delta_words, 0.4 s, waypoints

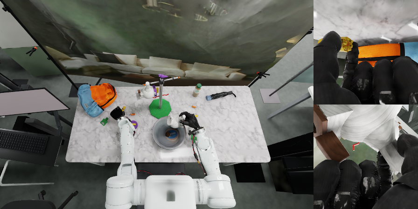R 166 1041 392, -99 -13 0, 0 2 -100, 20, tips -20 -149 180, -16 -169 173, -14 -128 91, -2 -131 77, 6 -133 70. L -295 1235 532, 28 75 60, -90 -1 44, 14, tips -26 151 193, -11 162 187, -29 126 96, -17 127 82, -2 122 75. Camera 1313, 0 90 43, 100 0 0

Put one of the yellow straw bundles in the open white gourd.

R right 3 up 4 away 27 ccw 1 tipleft 13 close 20t499499500i500500500 L right 96 up 76 near 38 tipnear 3 cw 19 tipleft 6 close 14t500500500
